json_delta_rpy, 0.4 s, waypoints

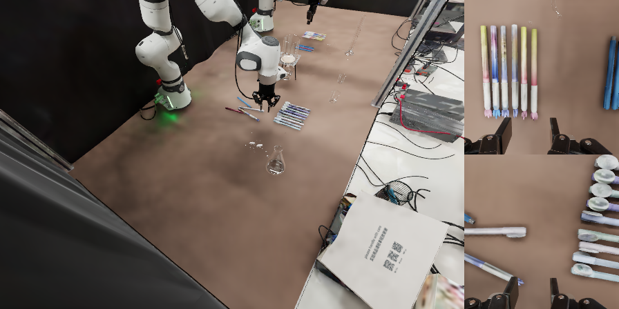R 504 -389 80, -2 0 -100, 97 24 -2, 36. L 355 545 121, 0 0 -100, 5 -100 0, 44. Camera 886 -1148 840, -38 45 -81, 82 56 -8

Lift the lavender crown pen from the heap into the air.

{"right": {"position": {"x": -57.9, "y": -13.0, "z": 1.6}, "rotation": {"roll": 0.1, "pitch": -1.2, "yaw": 40.5}, "grip": 0.42}, "left": {"position": {"x": 0.0, "y": 0.0, "z": 0.2}, "rotation": {"roll": -0.2, "pitch": 0.2, "yaw": -0.2}}}
